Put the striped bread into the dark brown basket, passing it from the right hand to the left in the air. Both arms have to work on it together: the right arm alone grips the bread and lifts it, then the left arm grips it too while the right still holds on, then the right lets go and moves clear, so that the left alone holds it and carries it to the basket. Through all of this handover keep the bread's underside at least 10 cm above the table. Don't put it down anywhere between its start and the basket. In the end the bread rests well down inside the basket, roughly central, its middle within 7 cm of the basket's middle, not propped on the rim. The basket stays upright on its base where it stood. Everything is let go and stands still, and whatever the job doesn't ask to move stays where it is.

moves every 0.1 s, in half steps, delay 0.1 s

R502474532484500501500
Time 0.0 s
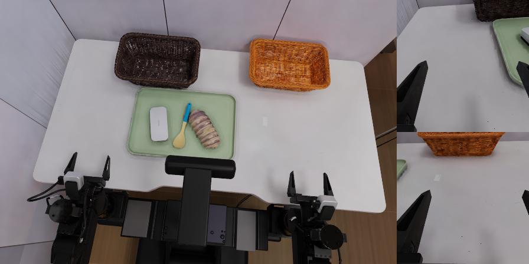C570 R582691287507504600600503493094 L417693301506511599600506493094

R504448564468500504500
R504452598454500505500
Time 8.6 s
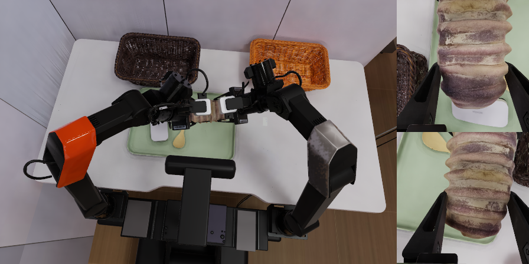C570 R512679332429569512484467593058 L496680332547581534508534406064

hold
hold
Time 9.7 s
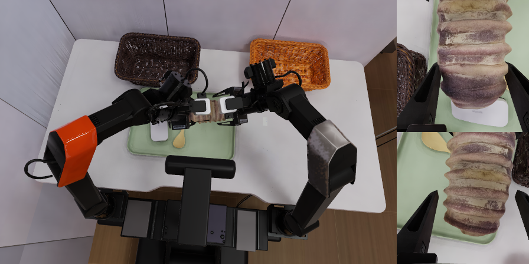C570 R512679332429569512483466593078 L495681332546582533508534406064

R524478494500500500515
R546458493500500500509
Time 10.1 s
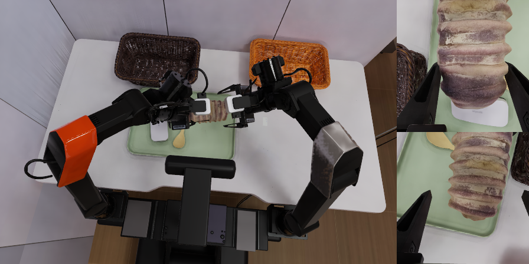C570 R519673331429569511482466592093 L495681332546582533508534406064

R568444496 L472496538502498498490
R558456496 L448494571504494496490
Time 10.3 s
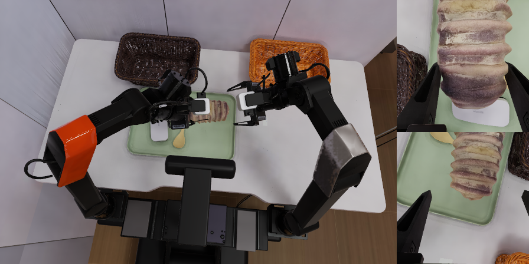C570 R526667330429569512482466592093 L493681334547582533507534406064

R548466499 L434494592504494494490
R532480502 L421492611504490494490
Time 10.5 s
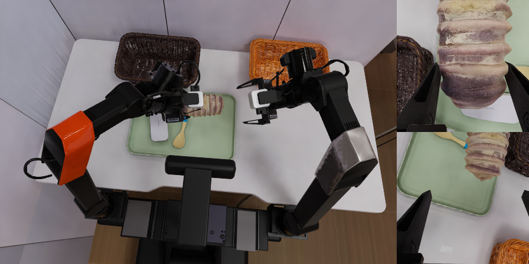C570 R530663329429569512482465592093 L488680342549581534508534406064

R522488505 L417494617504490494490
R510498503 L415502618502490494490
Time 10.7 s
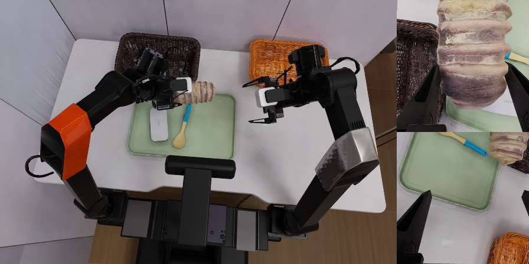C570 R533661329429569513483465592093 L481678352551578537510537407064

R506502504 L413508618502490494490
R502504502 L413512620502492496490
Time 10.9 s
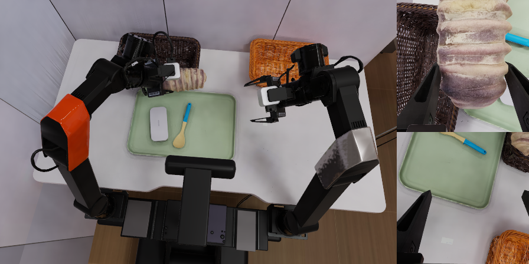C570 R533661329429569513483465592093 L473678363552576538513537408064

L413516620502492496490
L421520611500492494490
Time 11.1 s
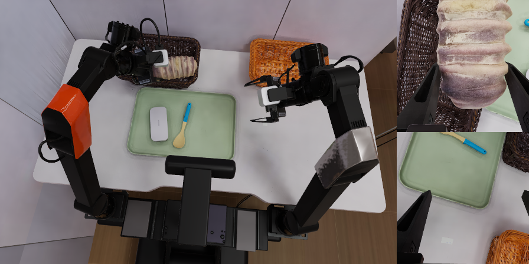C570 R533661330429569513483465592093 L468677371553575540514539409064

L426526603498492496490
L441526584498494498490
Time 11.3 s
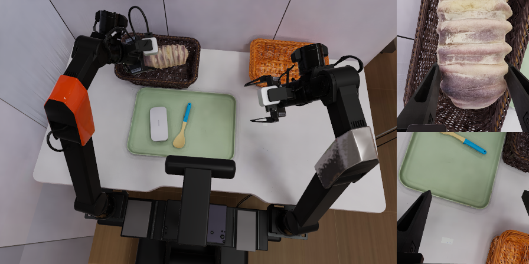C570 R533661330429569513483465592093 L461677380554573542517539410064

L454526569498496498490
L471526546
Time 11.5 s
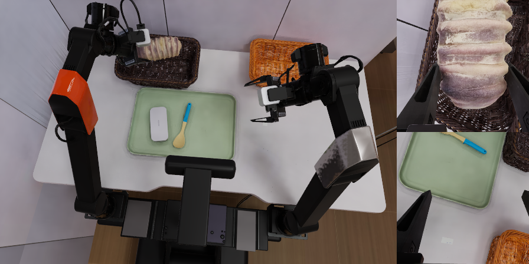C570 R533662330429569513483466592093 L455678388554573543519539410064

L480522533
L491518519
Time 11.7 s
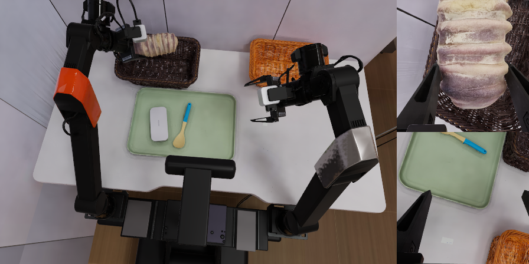C570 R533662330429569512483466592093 L453679391553573543519539410064

L497514510
L498510504
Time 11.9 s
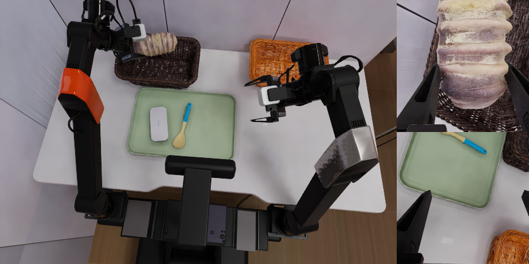C570 R533662330429569512483466592093 L452680392553573543519538410064

L498504502
hold
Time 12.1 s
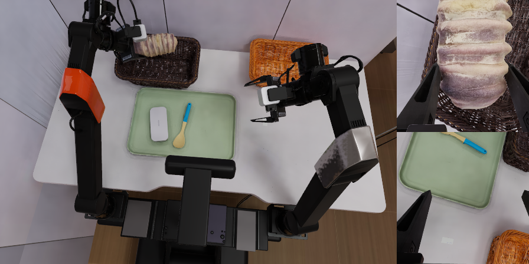C570 R533662330429569512483466592093 L453681392553573542519538410064

hold
hold
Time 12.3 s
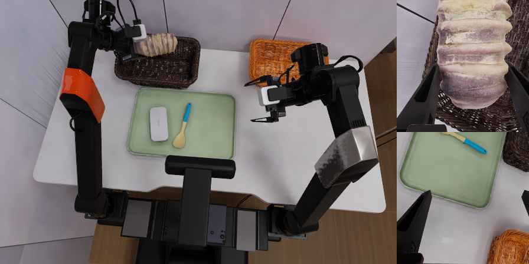C570 R533662330429569512483466592093 L452681393553573542519538410064

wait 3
L502514502498502500490
L504532506496506500490
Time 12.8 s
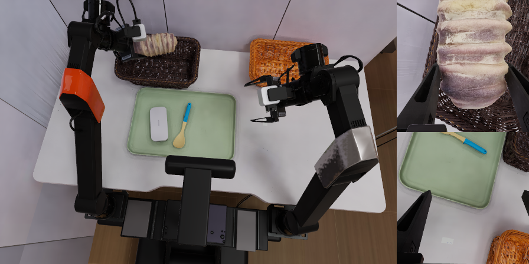C570 R533662330429569512483466592093 L452681392554573542519539410064

L504560508492510503490
L505584510488512505490
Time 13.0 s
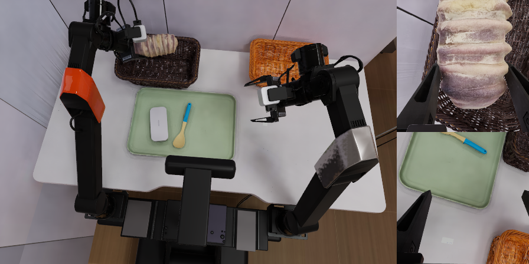C570 R533662330429569512483466592093 L453683393555573541516538409064

L504596508486510507490
L504598508484510507490
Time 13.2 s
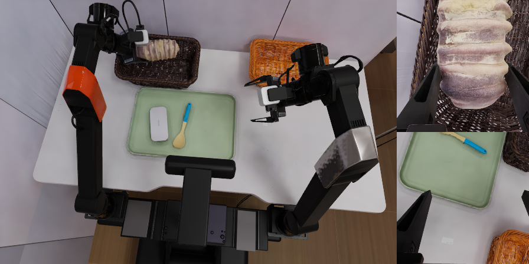C570 R533662330429569512483466592093 L453693394555576535511535407064

L504584502486508505490
L504576504488506505490
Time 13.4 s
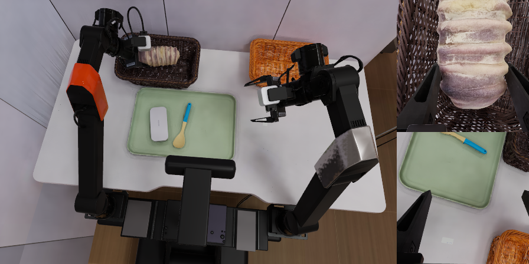C570 R533662330429569512483466592093 L453700395554578530507532405064

L504562500488504505490
L504546500492504503490
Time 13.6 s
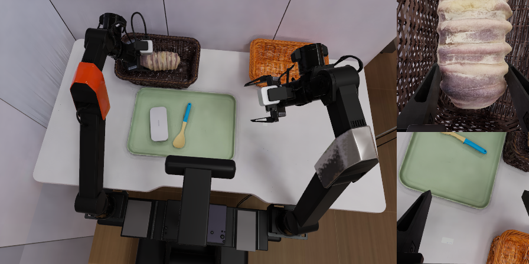C570 R533662330429569512483466592093 L453705394554580527506528404064

L502530502
L502522500496502502490
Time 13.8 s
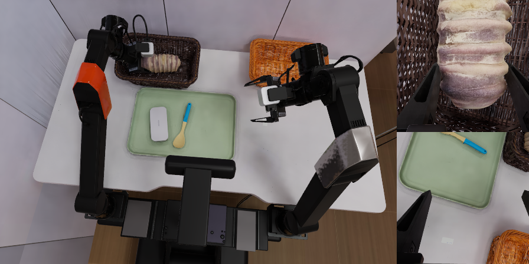C570 R533662330429569512483466592093 L453709395554581525505527404064

L502510498
L502506500
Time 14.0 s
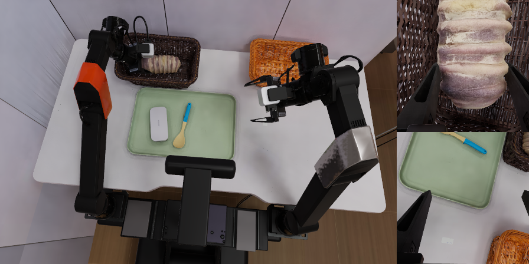C570 R533662330429569512483466592093 L453709395553581525504527404064

L502506500
L502504500
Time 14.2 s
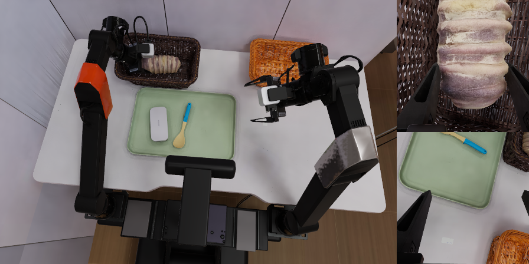C570 R533662330429569512483466592093 L453710395553581524504526404064

hold
hold
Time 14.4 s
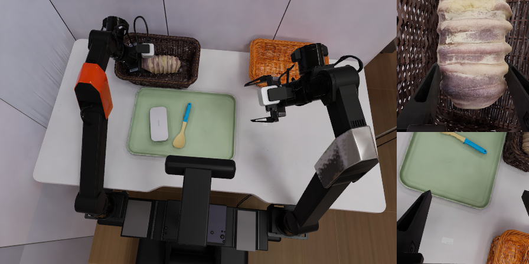C570 R533662330429569512483466592093 L453710395553581524504526404064

L502502500500500500518
L502502498498500500518
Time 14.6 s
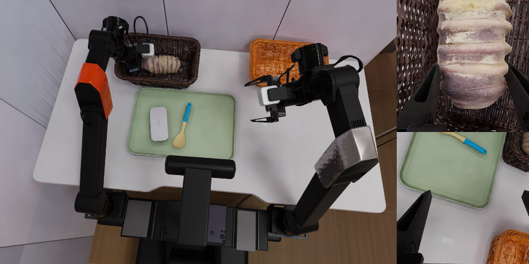C570 R533662330429569512483466592093 L453710395553581524504526404064

L500498500500500500515
hold
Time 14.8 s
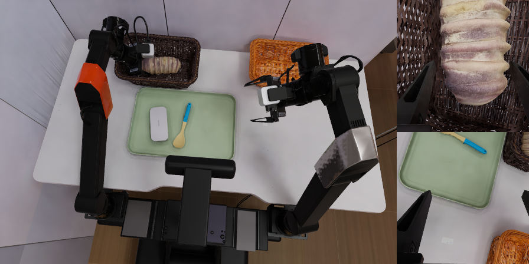C570 R533662330429569512483466592093 L453710395553581524504526404080

hold
hold
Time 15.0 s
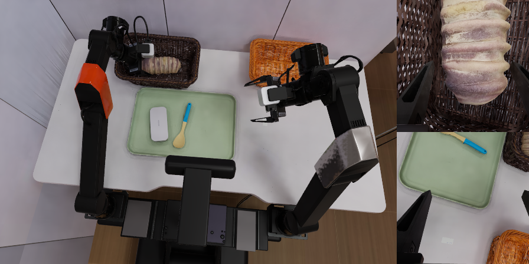C570 R533662330429569512483466592093 L453710395553581524504526404080

hold
L500478500504498498500
L500452500508494497500
L500408498516492493500
L500372498523490490500
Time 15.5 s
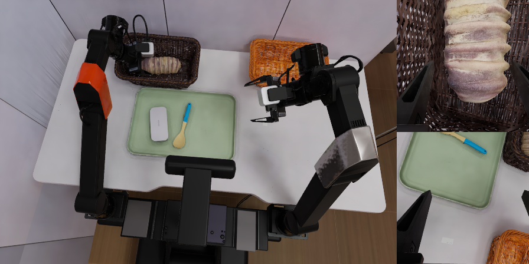C570 R533662330429569512483466592093 L453705395554580528507528404080

L498366496525490490500
L498378494524492492500
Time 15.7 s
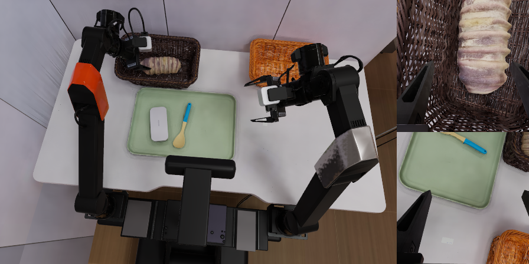C570 R533662330429569512483466592093 L453693395555575536511536407080

L498410494516494493500
L498438496512494495500
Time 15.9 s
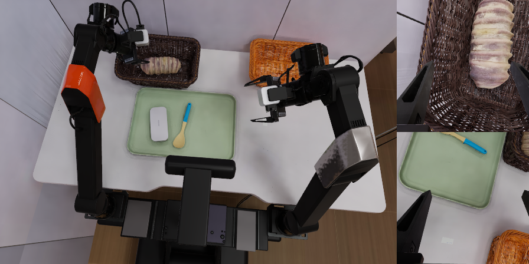C570 R533662330429569512483466592093 L454684394556572541514541410080

L498470498506496498500
L498488498
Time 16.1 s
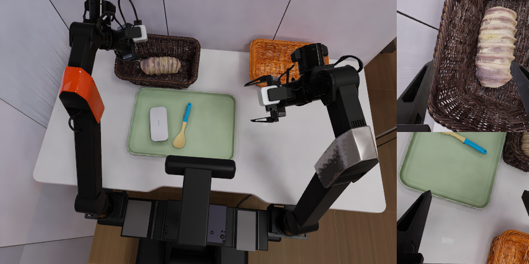C570 R533662330429569512483466592093 L454681394556570543515543411080

L498494498
L498496498
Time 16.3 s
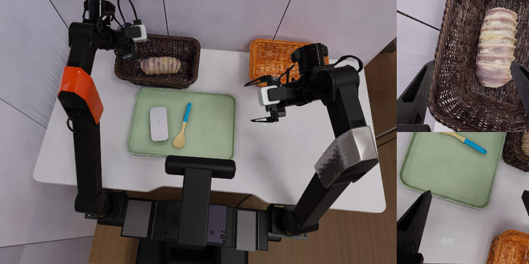C570 R533662330429569512483466592093 L454681394556570543515542411080

L498494498
L498496500
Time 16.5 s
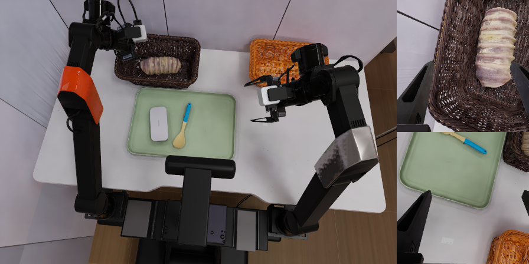C570 R533662330429569512483466592093 L454681394556570543515543411080

hold
hold
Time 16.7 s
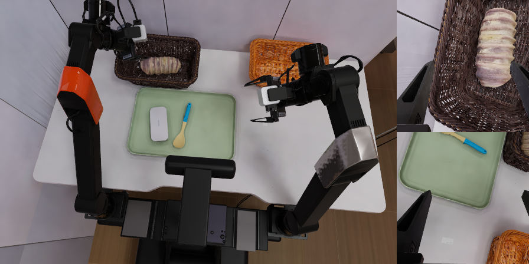C570 R533662330429569512483466592093 L454680394556570543516542411080

hold
hold
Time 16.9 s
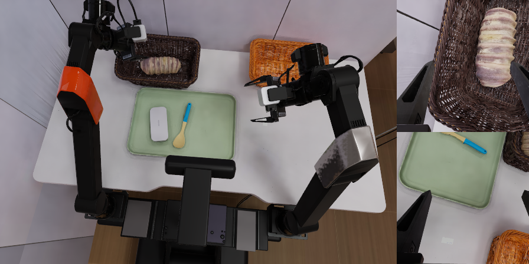C570 R533662330429569512483466592093 L453680394556570543516542411080

hold
hold
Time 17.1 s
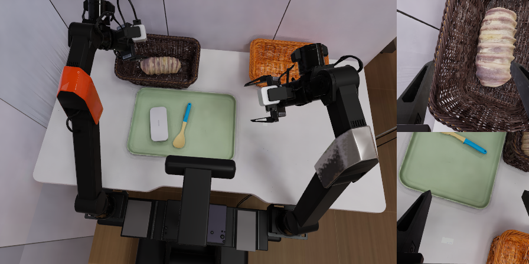C570 R533662330429569512483466592093 L453680394556570543516542411080

hold
hold
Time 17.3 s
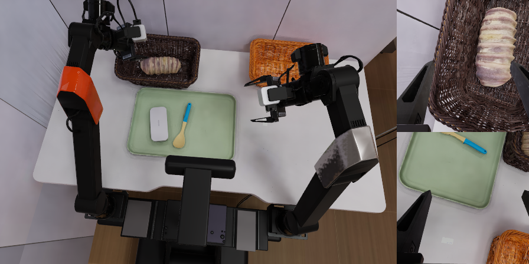C570 R533662330429569512483466592093 L453680394556570543516542411080

hold
hold
